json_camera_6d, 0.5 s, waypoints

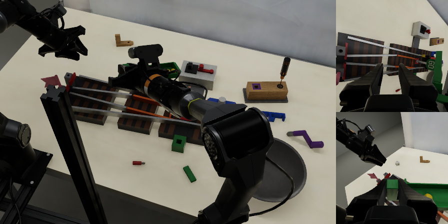R -109 -113 994, -59 -38 71, 81 -17 57, 18. L -254 -170 1103, 56 35 75, 83 -30 -47, 28. Camera 960, 0 -63 -78
{"right": {"position": [-0.109, -0.113, 0.994], "rotation": [0.096, -0.907, -0.410, 0.805, -0.171, 0.568], "gripper": 0.018}, "left": {"position": [-0.254, -0.170, 1.103], "rotation": [-0.058, -0.886, 0.461, 0.828, -0.301, -0.474], "gripper": 0.028}}

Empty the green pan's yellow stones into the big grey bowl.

{"right": {"position": [-0.047, -0.149, 0.995], "rotation": [0.308, -0.888, -0.342, 0.863, 0.110, 0.492], "gripper": 0.000}, "left": {"position": [-0.254, -0.170, 1.103], "rotation": [-0.050, -0.884, 0.465, 0.831, -0.295, -0.471], "gripper": 0.028}}
